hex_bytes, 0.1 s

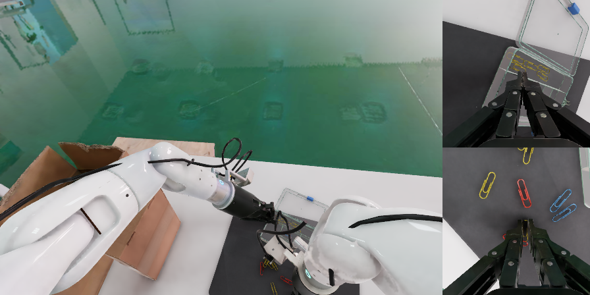R 118 696 91, 0 100 0, 76 -1 66, 7. L 80 677 274, 57 82 4, 82 -57 -4, 0. Camera 713, -9 76 65, 99 12 0

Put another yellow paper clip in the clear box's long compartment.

81C81E7E4800800800FFF800800800800800800FFF
